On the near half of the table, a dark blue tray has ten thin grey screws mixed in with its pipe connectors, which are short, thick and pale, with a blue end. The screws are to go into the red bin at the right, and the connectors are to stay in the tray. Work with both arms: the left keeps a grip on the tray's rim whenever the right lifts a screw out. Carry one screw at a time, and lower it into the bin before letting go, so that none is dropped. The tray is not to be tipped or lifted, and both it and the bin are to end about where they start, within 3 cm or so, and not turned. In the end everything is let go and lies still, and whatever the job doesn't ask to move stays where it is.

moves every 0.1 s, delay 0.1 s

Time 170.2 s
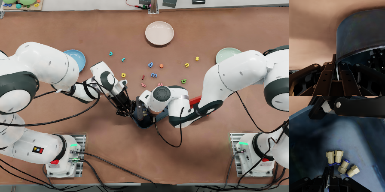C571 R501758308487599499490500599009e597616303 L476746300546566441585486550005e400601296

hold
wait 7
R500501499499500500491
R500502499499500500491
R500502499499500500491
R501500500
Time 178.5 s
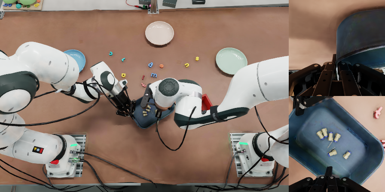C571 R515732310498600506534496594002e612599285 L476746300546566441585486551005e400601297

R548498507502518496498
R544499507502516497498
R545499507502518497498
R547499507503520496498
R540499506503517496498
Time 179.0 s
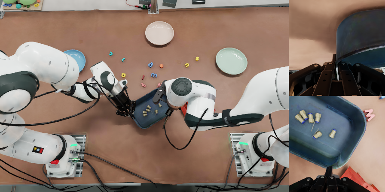C571 R532732312504600507554492584002e619594277 L476746300546566441585486551005e400601297

R542498507503518496498
R543498506502519496498
R539498507502517497498
R541498507503518496498
R544498507503519496498
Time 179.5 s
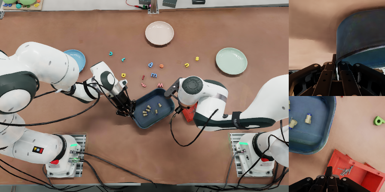C571 R547732313511599507572487569002e625592269 L476746300546566441585486551005e400601297

R536498506503516496498
R535503506503518496498
R534507506503521495498
R532520506502517496498
R528531506501510498498
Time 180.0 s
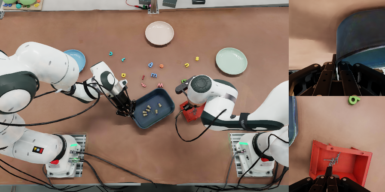C571 R561733315518598507585481549002e629591264 L476746300546566441585486551005e400601297

R518528506501505499498
R509532507
R501534507
R496535506
R494532505
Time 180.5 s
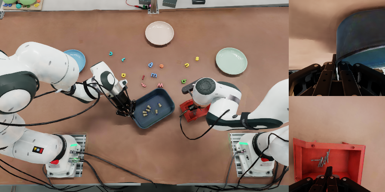C571 R570741315521598507589479541002e628591267 L476746300546566441585486551005e400601297

R493530504
R492526505
R491523505
R490520505
R490519506
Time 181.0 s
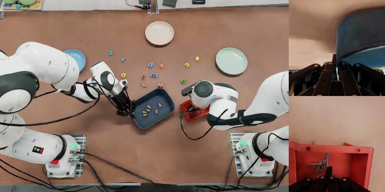C571 R571748315521598506589478541002e624593275 L476746300546566441585486551005e400601297

R489515506
R489515506
R488516506
R488515506
R487514505
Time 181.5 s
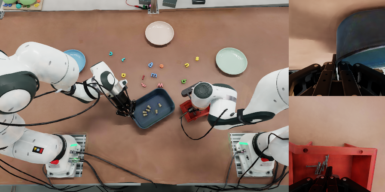C571 R571751315521597506589478541002e623594278 L476746300546566441585486551005e400601297

R487512505
R487510505
R487509506
R487509506
R487509506
R488509505
R488509505
R488509505
R488509505
R488509505
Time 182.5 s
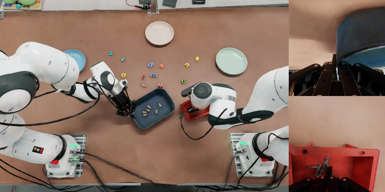C571 R571752315521598506589478541002e622594280 L476746300546566441585486551005e400601297

R490509504
R493508502
R496506500
R498503499
hold
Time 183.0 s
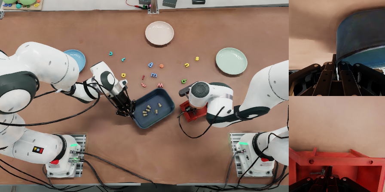C571 R568754316520598506588480542002e621596284 L476746300546566441585486551005e400601297

R501498499
R501497499
R501497499
R501497499
R501497499
R501497499
R501497499
R501497499
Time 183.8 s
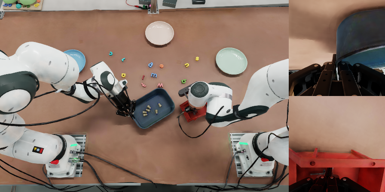C571 R568755316520598505588480542002e620596285 L476746300546566441585486551005e400601297

R501497499501499500515
R502497500501499500515
R503497500501500500515
R503496501
R503486501
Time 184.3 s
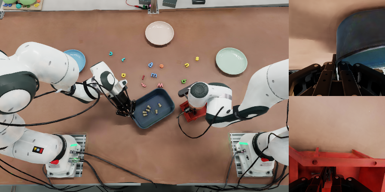C571 R567755316520598505588480543016e620596284 L476746300546566441585486551005e400601296

R503475501
R501455500
R501438499
R490440499501497500492
R478448497501496501492
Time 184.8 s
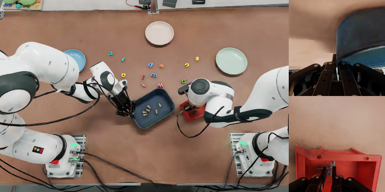C571 R565746317519598505589481542016e623593277 L476746300546566441585486551005e400601296

R471462493499496502492
R463479488496496503500
R457491487494496503500
R454497487493496503500
R450502486492496503500
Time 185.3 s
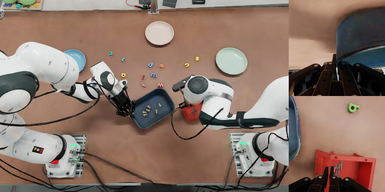C571 R554733318514598511587482546008e626592269 L476746300546566441585486551005e400601296

R447505487491496503500
R448506488492496502500
R448506490493496502500
R448505491494496502500
R449504492495497501500
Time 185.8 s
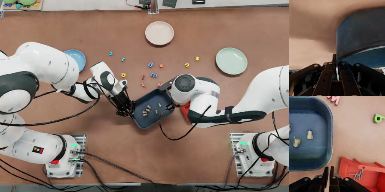C571 R535733315507600506585491551008e620595278 L476746300546566441585486551005e400601296

R449505492495497501500
R448505492496497501500
R449506492496496501500
R453511493496496501500
R459515495496496501500
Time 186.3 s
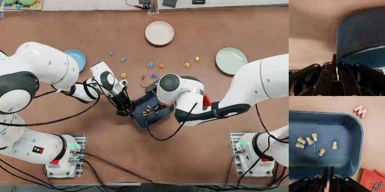C571 R517733313501600504583497555008e612600287 L476746300546566441585486551005e400601296

R467517496496497500500
R474516498497498500500
R481517499
R486517499
R489517498
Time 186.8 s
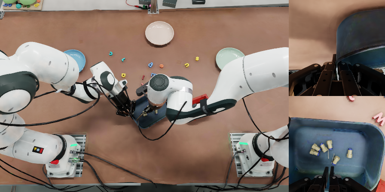C571 R507737312499600501581500558008e606605294 L476746300546566441585486551005e400601296

R490516498
R491515498
R492512498
R493512499
R494512499
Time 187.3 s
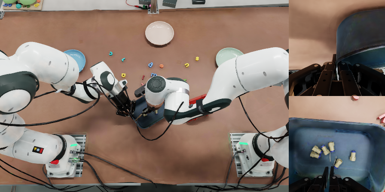C571 R505741311500600500581500558008e603608296 L476746300546566441585486551005e400601296

R495511499
R495510499
R495508499
R495506499
R495505499
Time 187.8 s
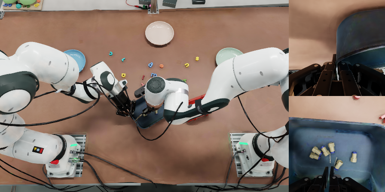C571 R505743311500600500581500558008e602609297 L476746300546566441585486551005e400601296

R496505499
R496505499
R498504499
R499503500
R499502500
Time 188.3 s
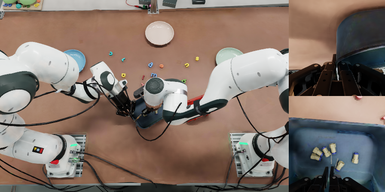C571 R504744311500600500581500558008e601610297 L476746300546566441585486551005e400601296

hold
hold
hold
hold
hold
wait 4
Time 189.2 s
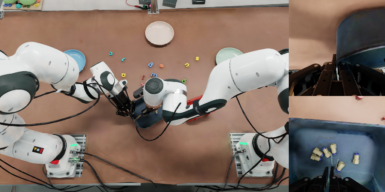C571 R503744311500600500581500558008e600610297 L476746300546566441585486551005e400601296

hold
R501507499
R500514499
R500520499
R499523499
R498521499
R498515499
R497511500
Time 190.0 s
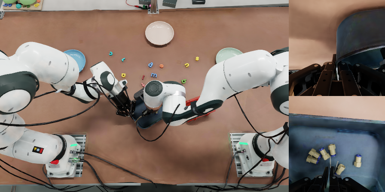C571 R504751311501600500581499558008e598613299 L476746300546566441585486551005e400601296

R498508501
R498507501
R498507501
R498507500
R498507500
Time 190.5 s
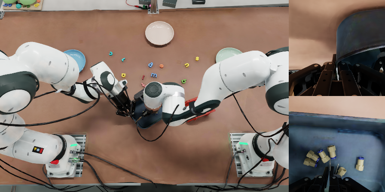C571 R504754311501600500581499558008e596615300 L476746300546566441585486551005e400601296

R499506500
R499504500
R499502501
R498501501
R498500501
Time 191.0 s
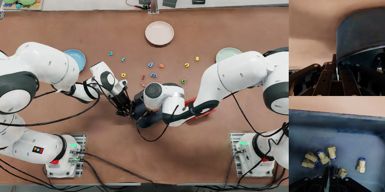C571 R504756311501600500581500558008e596616300 L476746300546566441585486551005e400601296

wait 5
R499501500
R499501500
R499502500
R499503500
R500504500
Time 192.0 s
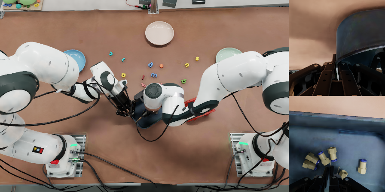C571 R503757311500600500581500558008e595616301 L476746300546566441585486551005e400601296

R500504500
R501504500
R501503499
R501502499
hold
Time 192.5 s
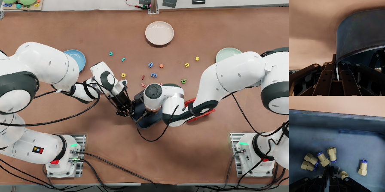C571 R503758311500600500581500558008e595617301 L476746300546566441585486551005e400601296

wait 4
R501501499500500500491
R501501499500500500491
R501501499500500500492
R502501500
R502501500
R502500500
R502495500
R502489500
R502476500
R502463500
R502451500
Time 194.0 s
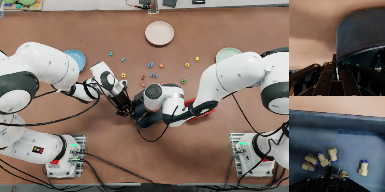C571 R503757311499600501581500558002e595616300 L476746300546566441585486551005e400601296

R504442499
R507450498
R509461498498499498498
R509478497497499498498
R508491496496499498498
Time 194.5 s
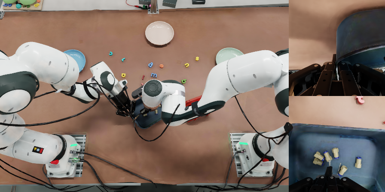C571 R501744312498600504582499558002e599611297 L476746300546566441585486551005e400601296

R506497496495499498498
R505500496495499498498
R503502497496499498498
R502501497496499498498
R501499498496499498498
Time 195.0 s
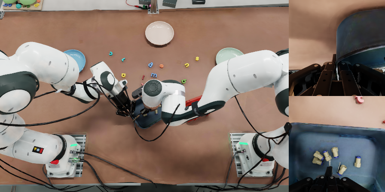C571 R501745312499600503582499558002e599611297 L476746300546566441585486551005e400601296

R500496499497499499498
R499495500497499499498
R499494500497499499498
R499494500497499499498
R499494500497498499498
R499494500497498499498
R500494500497499499498
R500494500497499499498
R500494500497499499498
R500494499497499499498
R500494499497499499498
R500494499497499499498
R502484500497500498498
R505475500498501497498
R520465500499503495498
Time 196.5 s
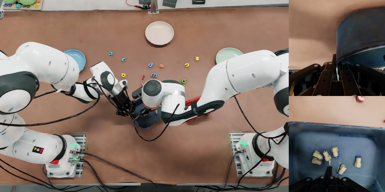C571 R501745312500600502582499557002e599611297 L476746300546566441585486550005e400601296

R536457499500504494498
R549459498500503494498
R559466497500503494498
R566474496501502495498
R554483495500502496498
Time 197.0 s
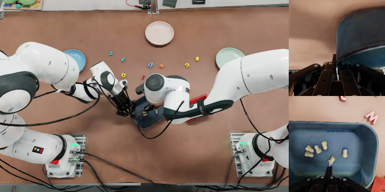C571 R510736314505600503585494553002e605605292 L476746300546566441585486550005e400601296

R554487494500501496498
R553490494500502497498
R557491495500502497498
R546491496
R547491496501501499498
